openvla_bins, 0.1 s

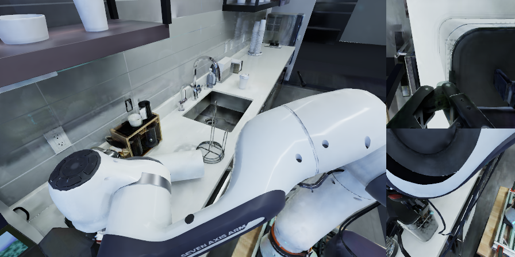R -200 307 483, -11 73 67, -81 -45 36, 51. Camera 757, 0 -79 -61

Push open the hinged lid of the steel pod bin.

126 125 127 128 128 128 152
